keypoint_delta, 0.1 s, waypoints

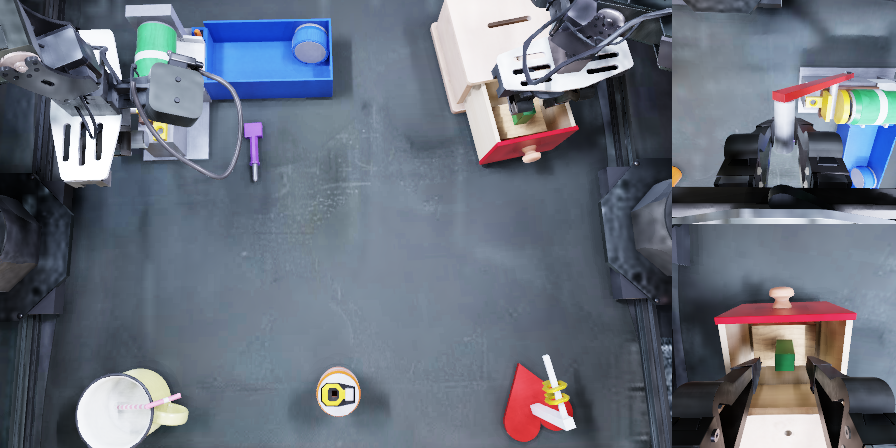R 254 644 276, -1 100 0, -98 -1 -18, 39. L -242 565 199, 0 100 0, -4 0 100, 16. Camera 744, 0 98 18, 100 0 0

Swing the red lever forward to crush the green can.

R499521500506499498497499497 L500499499501500486500501517
